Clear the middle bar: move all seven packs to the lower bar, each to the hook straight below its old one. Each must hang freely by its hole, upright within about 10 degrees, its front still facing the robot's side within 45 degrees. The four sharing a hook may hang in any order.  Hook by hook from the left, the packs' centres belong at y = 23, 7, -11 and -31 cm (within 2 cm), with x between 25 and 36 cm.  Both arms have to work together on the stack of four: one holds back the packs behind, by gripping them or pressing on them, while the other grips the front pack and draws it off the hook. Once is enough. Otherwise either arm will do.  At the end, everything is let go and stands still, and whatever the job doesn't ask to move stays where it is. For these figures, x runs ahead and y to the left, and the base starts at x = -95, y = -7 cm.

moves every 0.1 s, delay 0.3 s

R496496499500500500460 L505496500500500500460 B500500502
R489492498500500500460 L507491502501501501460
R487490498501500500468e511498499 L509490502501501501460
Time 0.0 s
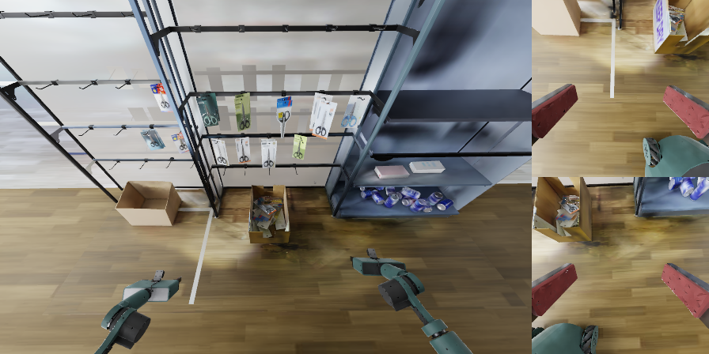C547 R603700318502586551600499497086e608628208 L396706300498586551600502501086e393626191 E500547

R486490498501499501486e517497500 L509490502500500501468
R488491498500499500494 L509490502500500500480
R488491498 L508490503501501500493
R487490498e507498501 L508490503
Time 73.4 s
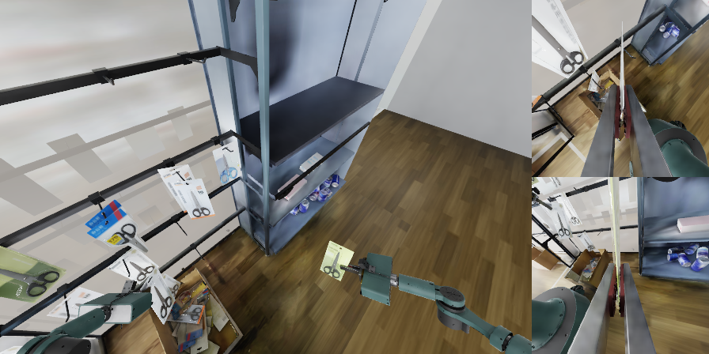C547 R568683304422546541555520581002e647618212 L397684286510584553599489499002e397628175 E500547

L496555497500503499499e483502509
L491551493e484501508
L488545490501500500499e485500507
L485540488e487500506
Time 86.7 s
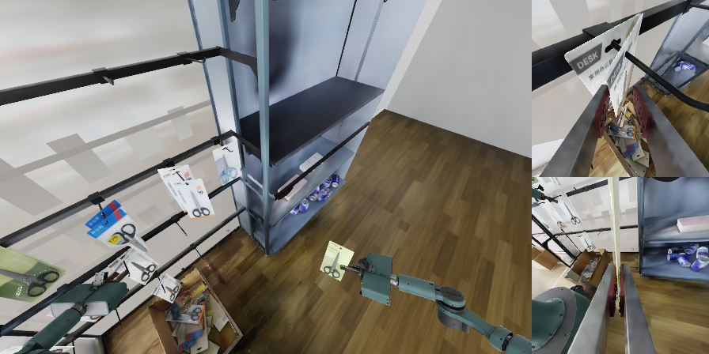C547 R568683304422546541555520581002e647618212 L370678298498562579600499503021e384622170 E500547

L502500500
L503500500
L503500500
L502499500
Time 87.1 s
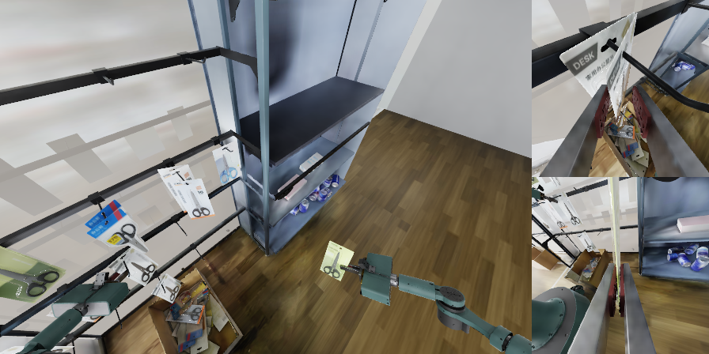C547 R568683304422546541555520581002e647618212 L371678298498562579600499503021e385622170 E500547

L502499500
L503500500
L503500500
L502500500
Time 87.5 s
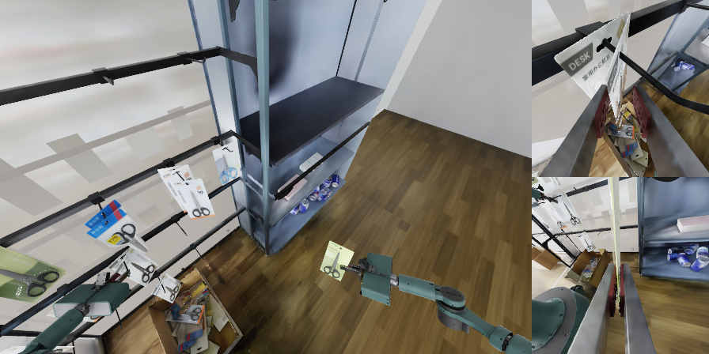C547 R568683304422546541555520581002e647618212 L372678298498562579600499503021e386622169 E500547

L501500500500500500478
L500500500500500500478
L500500500500500500492
hold
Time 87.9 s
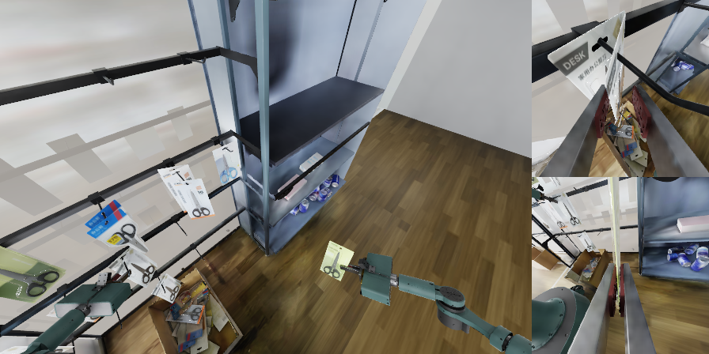C547 R568683304422546541555520581002e647618212 L373678298498562579600499503014e387623169 E500547

hold
hold
hold
hold
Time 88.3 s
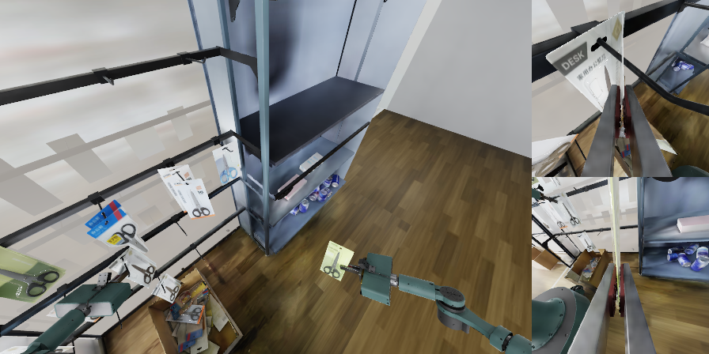C547 R568683304422546541555520581002e647618212 L373678298498562579600499503002e388623169 E500547

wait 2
L504500495499499500499
L507499490497499499499
L507499490497499499499
L508499490497499499499
L509500489497499499499
L508500489497499499499
L507499489493499498499
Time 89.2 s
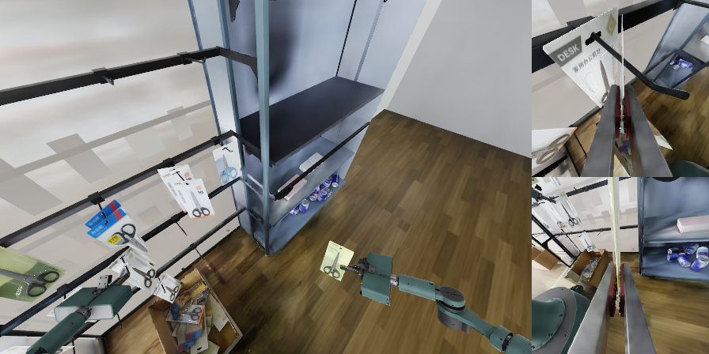C547 R568683304422546541555520581002e647618212 L375677295498564577600498504002e390622168 E500547

L508497489489499496499
L507496492486500495499
L505495494485501494499
L504495494485501495499
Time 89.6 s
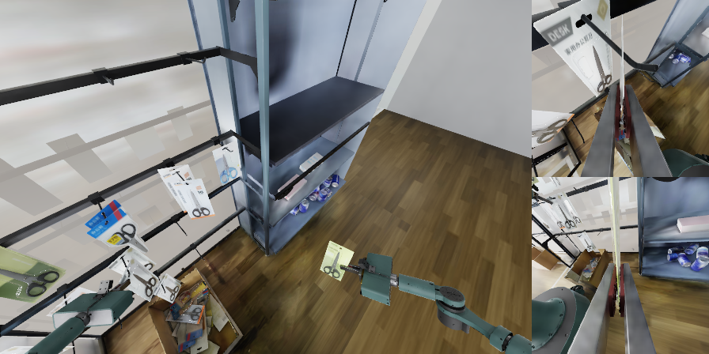C547 R568683304422546541555520581002e647618212 L379677290498571570600496506002e393622167 E500547

L504494494486501495499
L505493494492500497499
L506492495
L507493493
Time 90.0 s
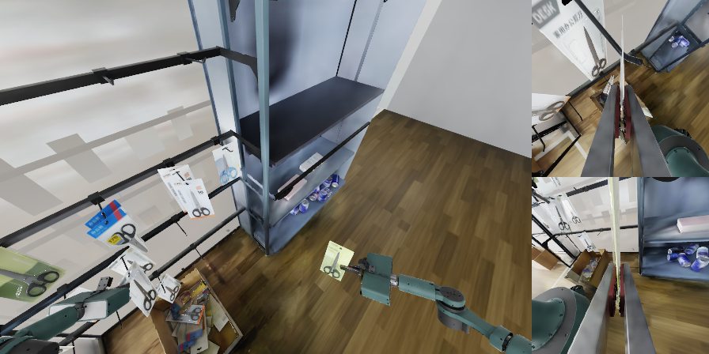C547 R568683304422546541555520581002e647618212 L382675287505584553599489507002e385625174 E500547

L507493492
L507492492
L507492493
L507493492
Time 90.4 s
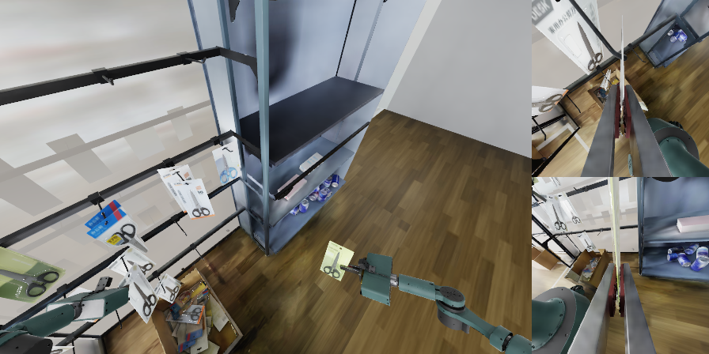C547 R568683304422546541555520581002e647618212 L384672284507587550599488507002e384627177 E500547

L508493492
L508493492
L507493492
L507493492
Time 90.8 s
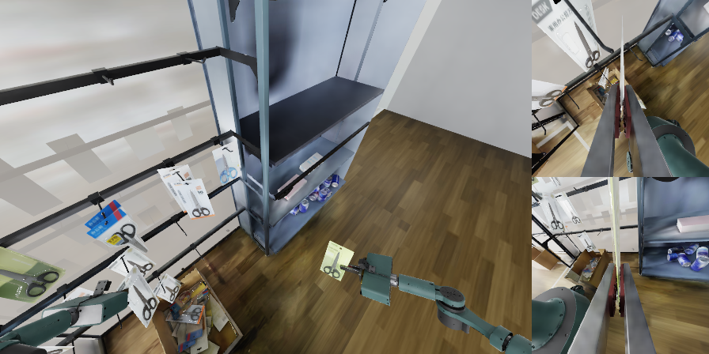C547 R568683304422546541555520581002e647618212 L387669281507587550599488507002e387626174 E500547

L507493492
L504497495
hold
hold
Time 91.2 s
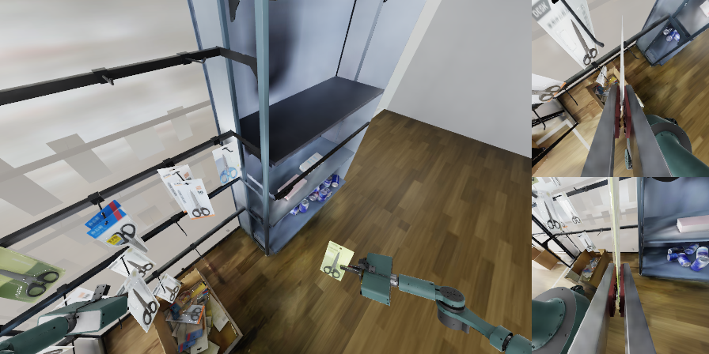C547 R568683304422546541555520581002e647618212 L390666278507587550599488508002e390625172 E500547

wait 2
L501502502e499501501
L503509505500502500499e497501502
L506519510501503501499e496501503
L508527514501503501499e495502505
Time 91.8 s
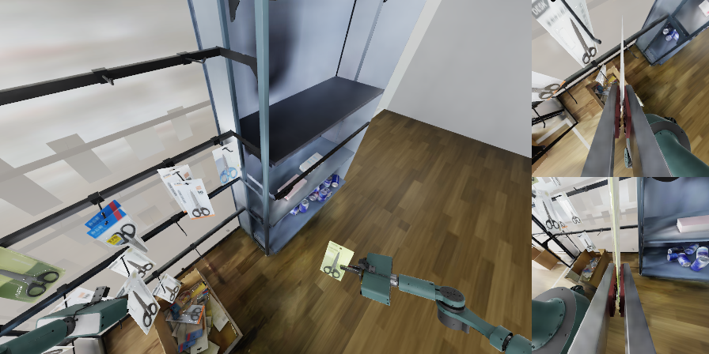C547 R568683304422546541555520581002e647618212 L391665277507587549599488508002e391625171 E500547

L509535515501504500499e494503507
L509542516501505500499e493503508
L509548514501504500499e492503508
L507552511501504500499e491503508
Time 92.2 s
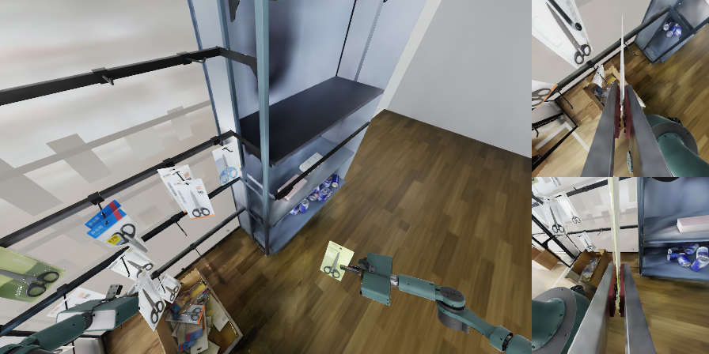C547 R568683304422546541555520581002e647618212 L394675281508587549599489503002e389626172 E500547

L503555507501504500499e490503509
L499555503501503500499e490502509
L496554499501502500499e491502509
L492551496501502500499e491502509
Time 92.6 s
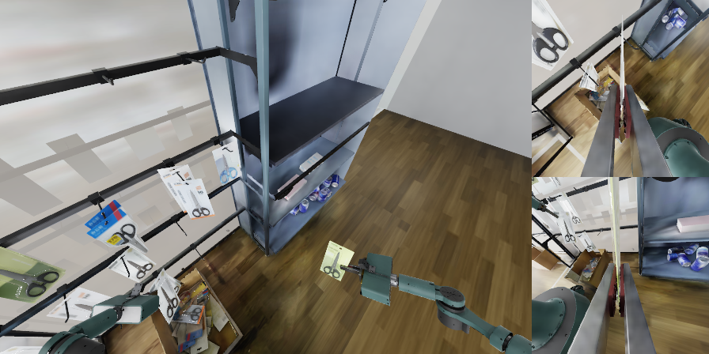C547 R568683304422546541555520581002e647618212 L397694285511586550599489497002e387627176 E500547

L489546494e491502509
L487540492501500500499e492501508
L486533491e493501506
L487526491e494501505
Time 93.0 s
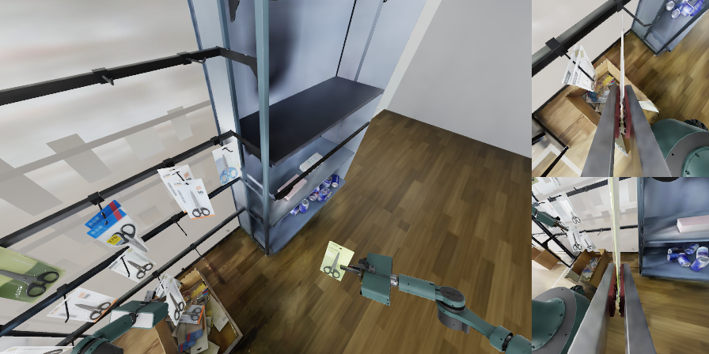C547 R568683304422546541555520581002e647618212 L396719284513585550599488493002e382628180 E500547

L490518494501500500499e496501504
L494510497e498500502
L498504499e499500501
hold
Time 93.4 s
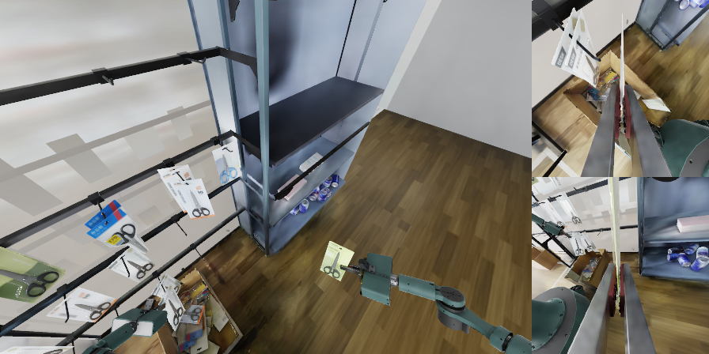C547 R568683304422546541555520581002e647618212 L390733280513585551599488493002e380629183 E500547

hold
hold
hold
L496503503
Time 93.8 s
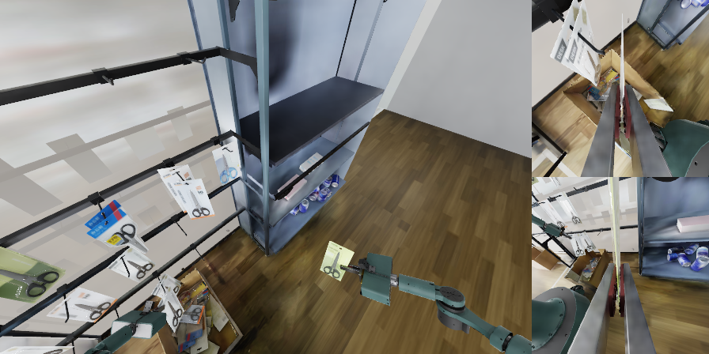C547 R568683304422546541555520581002e647618212 L389735280513585552599488493002e379629184 E500547

L493506505
L492507505
L495505503
L496504504
L496505504
L495505504499500501499
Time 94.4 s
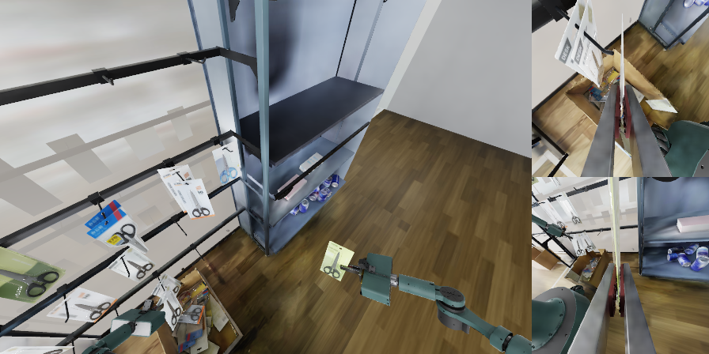C547 R568683304422546541555520581002e647618212 L387737281513585552599489493002e377629186 E500547

L496504503
L497503504
L498504503
L497504503
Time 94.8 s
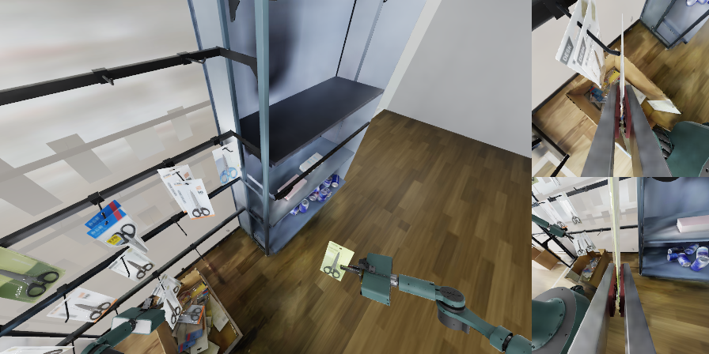C547 R568683304422546541555520581002e647618212 L385739283513585551599489493002e376630189 E500547

L498503503
L498503502
L498502503
L498502503
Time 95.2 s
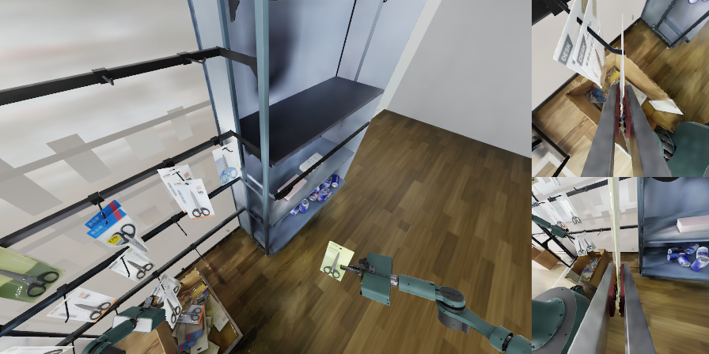C547 R568683304422546541555520581002e647618212 L384741283513585551599490493002e376631191 E500547

L498502503
L498502502
L499501502
L499501502
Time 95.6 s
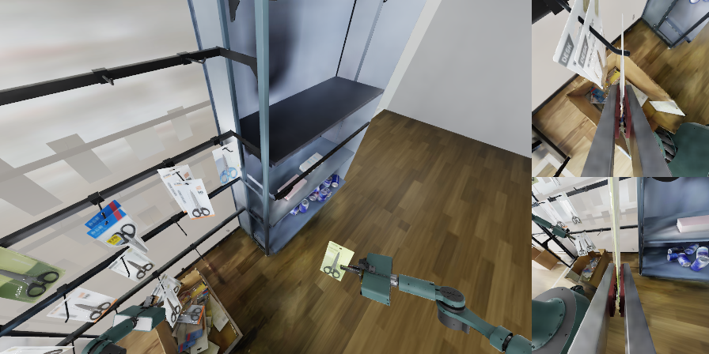C547 R568683304422546541555520581002e647618212 L383742284513585551599490493002e375631193 E500547

L499501502
L499501502
L499501502
L499501501
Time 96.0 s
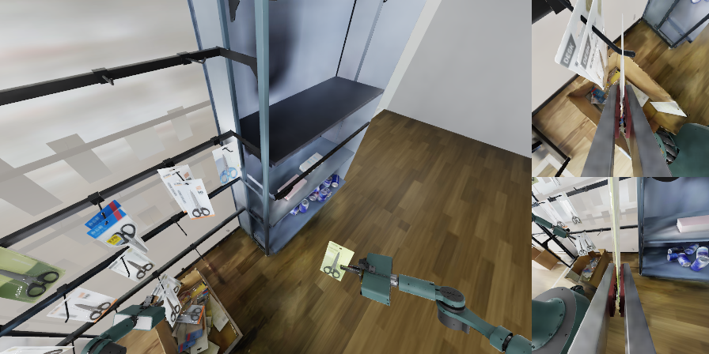C547 R568683304422546541555520581002e647618212 L383743285513585551599490493002e375631194 E500547

L499501502
L499501502
L499501502
L498501502
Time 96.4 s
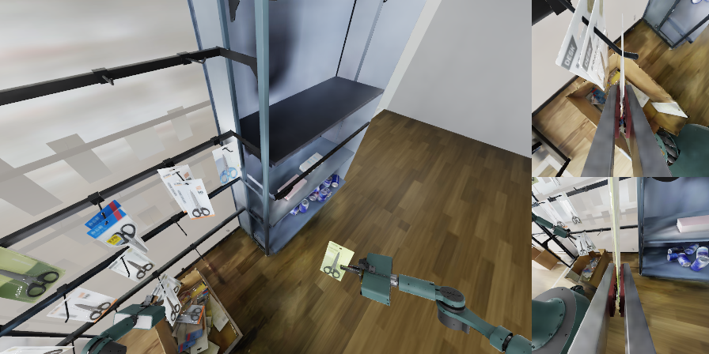C547 R568683304422546541555520581002e647618212 L382743286512585551599490493002e374631195 E500547

L499501502
hold
hold
hold
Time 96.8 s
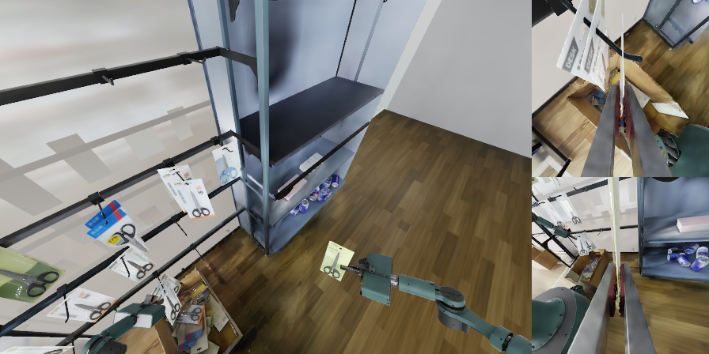C547 R568683304422546541555520581002e647618212 L382743287512585551599490493002e374631196 E500547

hold
L496502503503502500499
L493504506506504501499
L491504508509508502499
L491504509511510503499
L490504508512510503499
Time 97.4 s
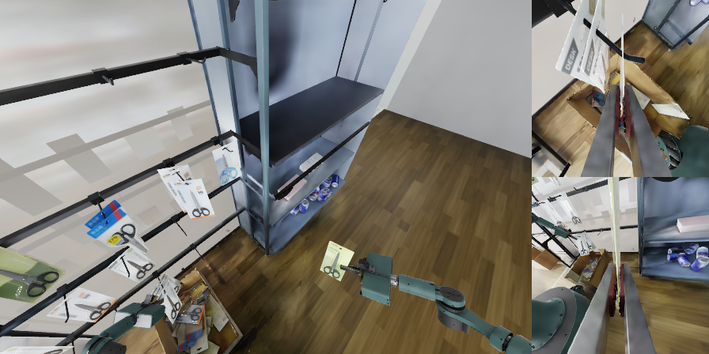C547 R568683304422546541555520581002e647618212 L381744287513584552599489492002e373631197 E500547

L491503509512510503499
L494501506507506502514
L498500502502502501512
hold
